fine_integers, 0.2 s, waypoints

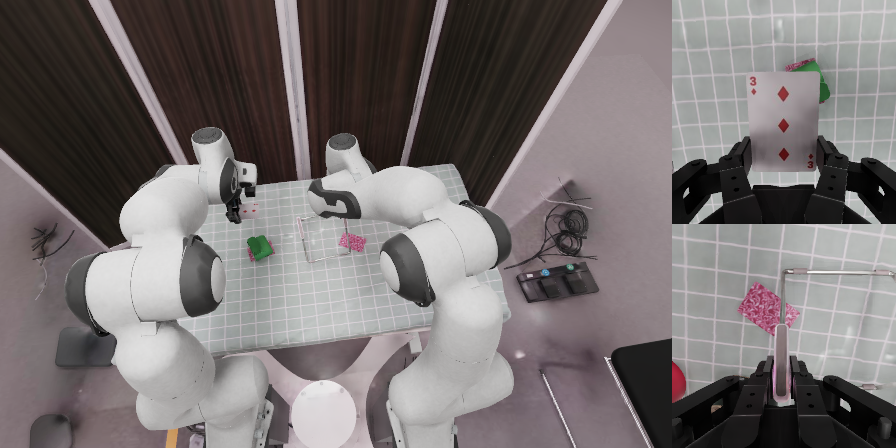R 549 -50 145, 0 -2 -100, -24 97 -2, 13. L 529 274 194, 0 0 -100, -100 -8 0, 52. Camera -119 -16 1193, 51 -1 -86, -2 -100 0
54922,-4989,14473,3743,-31177,337,1288,52865,27390,19431,-23076,21277,68,5224

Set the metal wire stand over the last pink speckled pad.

52913,-13086,15249,1846,-31360,-56,7,52891,27389,19420,-23095,21265,60,4205
